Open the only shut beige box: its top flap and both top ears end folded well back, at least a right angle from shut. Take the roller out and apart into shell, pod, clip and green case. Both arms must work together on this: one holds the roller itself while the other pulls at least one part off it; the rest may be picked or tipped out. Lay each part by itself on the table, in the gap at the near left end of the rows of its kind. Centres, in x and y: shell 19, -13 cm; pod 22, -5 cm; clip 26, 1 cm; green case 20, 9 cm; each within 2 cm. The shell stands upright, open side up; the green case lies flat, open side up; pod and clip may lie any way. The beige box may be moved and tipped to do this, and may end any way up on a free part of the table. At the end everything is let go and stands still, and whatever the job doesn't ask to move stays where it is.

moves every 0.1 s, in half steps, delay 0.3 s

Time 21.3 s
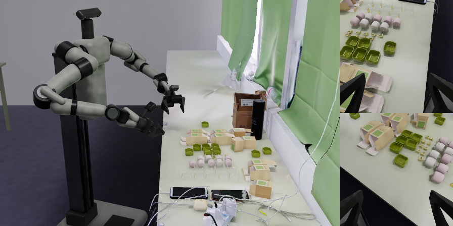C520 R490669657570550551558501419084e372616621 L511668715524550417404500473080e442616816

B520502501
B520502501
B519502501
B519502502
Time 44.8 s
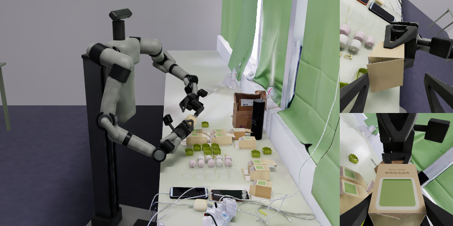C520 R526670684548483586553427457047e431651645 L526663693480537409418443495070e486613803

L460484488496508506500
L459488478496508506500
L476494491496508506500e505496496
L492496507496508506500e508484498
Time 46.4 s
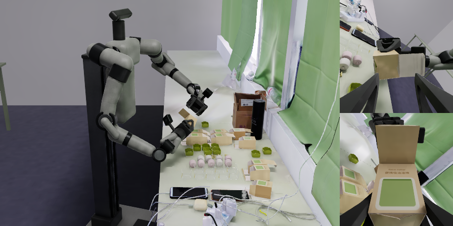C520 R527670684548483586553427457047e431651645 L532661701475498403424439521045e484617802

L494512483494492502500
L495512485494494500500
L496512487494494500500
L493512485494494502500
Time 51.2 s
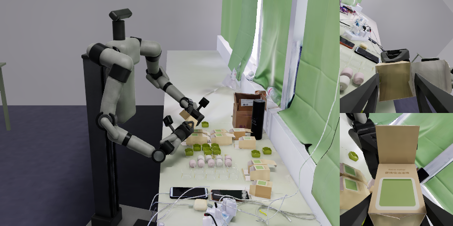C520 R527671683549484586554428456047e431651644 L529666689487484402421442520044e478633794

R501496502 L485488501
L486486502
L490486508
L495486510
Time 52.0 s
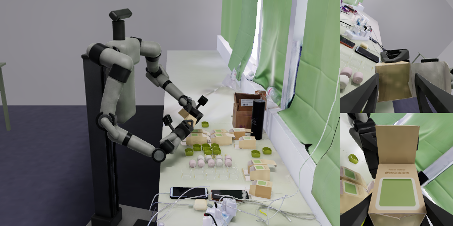C520 R526670684547483586553427456047e431651645 L528665690488485402421442519045e477631796

R503502495 L504484513
R503502495 L502484512
R503500495 L501486508
L497488505
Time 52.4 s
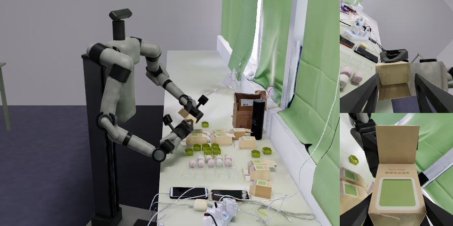C520 R526670684547482586553427456047e431651645 L529664692488485402421441519045e477629797

R495496504 L502496506
R495496504 L502496506
R497498503 L502496506
R499498503 L502496506
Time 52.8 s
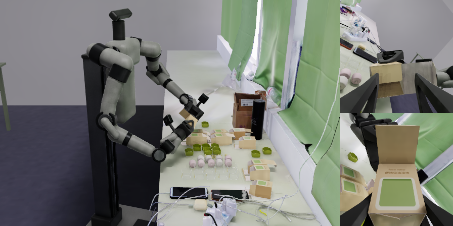C520 R527670683549484586553428456047e431651645 L529663693487484402421442520045e478629798

R499496503 L501496502
L503496501
L503496501
L503496501
hold
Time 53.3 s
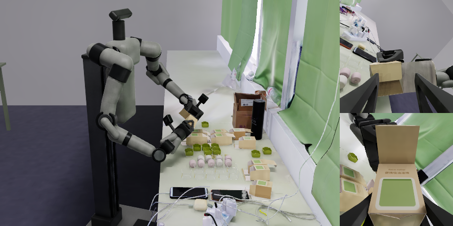C520 R527670683548483586553427456047e431651645 L529663693487483402422441520045e478628798

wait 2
L507504502502498499500
L514508504
L513510508515498499500
L506510513527496500500
L502504514535496497500
L499504517537496498500
L498506513519500454500
L500502506500506410500
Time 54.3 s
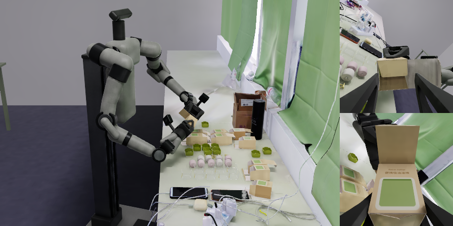C520 R527670683548483586553427456047e431651645 L530664694489491401421440514045e478625800

L494508502491508396500
L489512499490508400500
L497506499489506396500
L501504497489506396500
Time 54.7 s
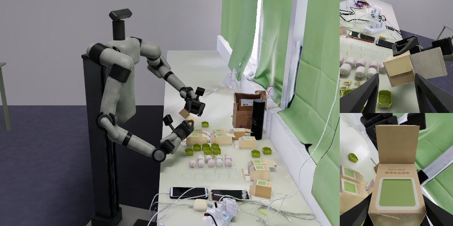C520 R527670683548483586553427456047e431651645 L531663697490508401403479508045e478622803

L503500495489506396500
L503502495489506396500
L505496482491502440500e483554440
L507496470493498485500
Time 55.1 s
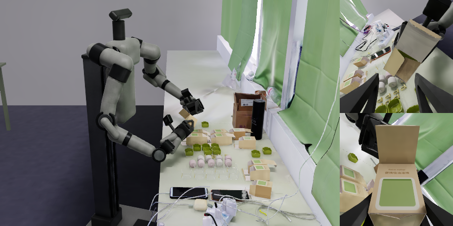C520 R527670683548483586553427456047e431651645 L530664697490509401416553514045e472634796

L503498472
L501502477
L502502480
L502502480
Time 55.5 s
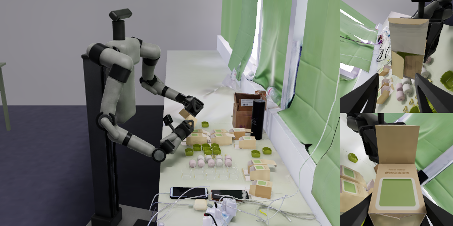C520 R527670683548483586553427456047e431651645 L530664695491507401441580511045e469643787

L502500487
L502502487
L501504483
L499504484
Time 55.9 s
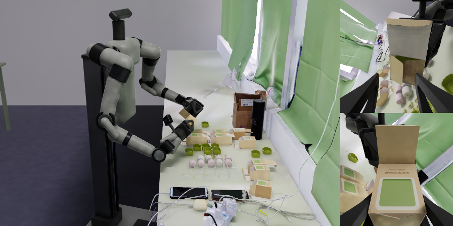C520 R527670683548483586553427456047e431651645 L530664692491507401440579511045e468644785

L501502489
L503502495
L503502495
L503500495
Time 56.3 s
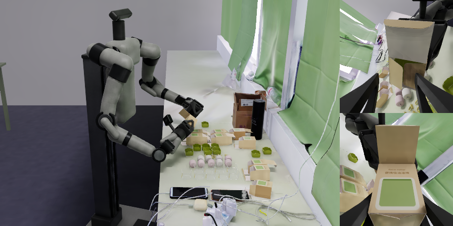C520 R527670683548483586553427456047e431651645 L530665690491507401440579511045e468645784

L503500495
L503502495
hold
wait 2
L504492494
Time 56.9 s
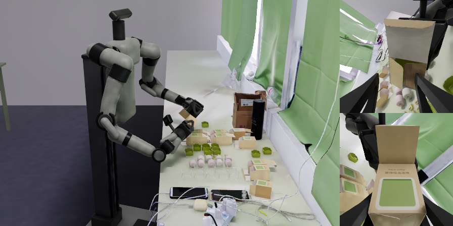C520 R527670683548483586553427456047e431651645 L530665690492508401441580511045e468645784

L508486493
L512482492
L511478490
L510478492
L510480497
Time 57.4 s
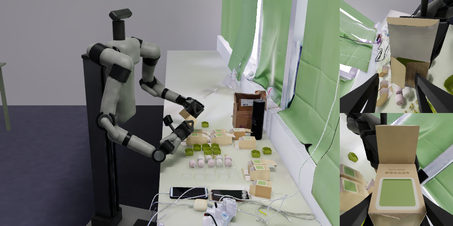C520 R527670683549484586553428456047e431651645 L531665689492509401440579512045e469645784

L509486508496498501500
L509488514494496502500
L510486518
L513482521500500500500
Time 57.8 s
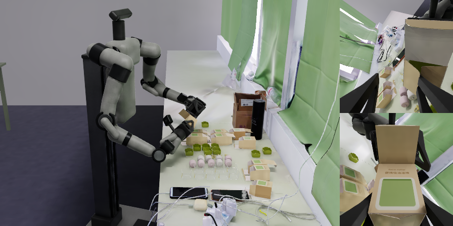C520 R527670683548483586553428456047e431651645 L533661688492508401440580511045e471644784

L511482503515510499500
L514480485527520498500
L515472470528524495500
L515474470526520496500
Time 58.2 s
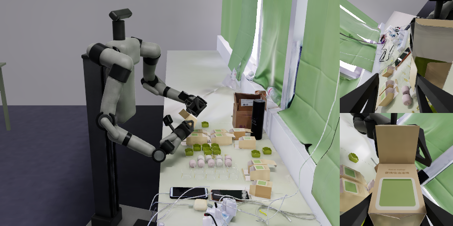C520 R527670683548483586553428456047e431651645 L535660690492508401439579511045e472643785

L510484480518512498500
L508492493510506499500
L502500512507506502500
L499504528509506501500
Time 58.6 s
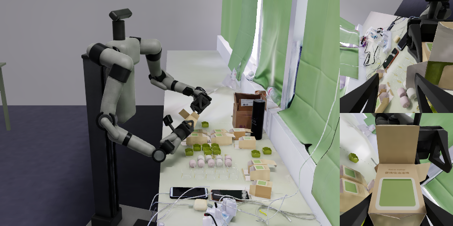C520 R527670684548483586553428456047e431651645 L537656684478525406444576533045e483637786

L492518539515510499500
L479528540519514500500
L475536540521516500500
L469540535523518499500
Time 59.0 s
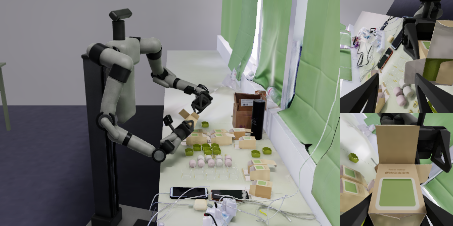C520 R527670684548483586553428456047e431651645 L537656686474530408445574539045e486634787

L472538524521516500500
L478532516518514498500
L483526499516510499500
L487520485512508498500
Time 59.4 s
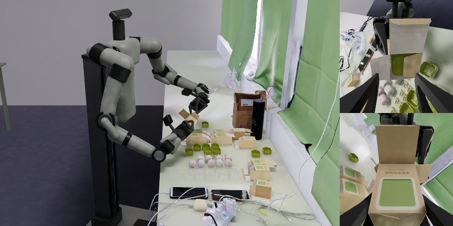C520 R527670684548483586553428456047e431651645 L531664693464544418451566557045e487630790

L493510484508504499500
L498502488
L500504500
L496504501
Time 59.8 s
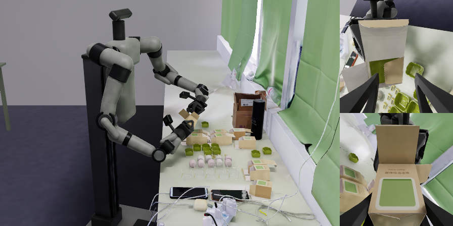C520 R527670684548483586553428456047e431651645 L527669693459552425456561566045e489629790

L492510507
L490512508
L486516509
L487514511
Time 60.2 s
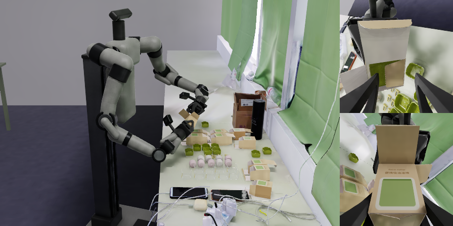C520 R527670684548483586553428456047e431651645 L527670691458553426456560567045e489629789

L495506516502502499500
L500498521504504499500
L506494523506504498500
L507492523504504501500
